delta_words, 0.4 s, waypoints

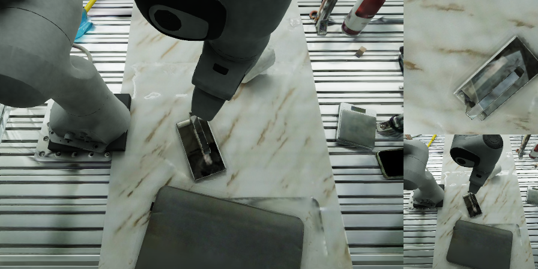R 31 439 291, -12 99 11, -41 5 -91, 69. Camera 709, -1 92 38, 100 1 0

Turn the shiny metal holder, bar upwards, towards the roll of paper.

R left 19 down 88 near 32 tipaway 6 cw 30 tipleft 8 close 6
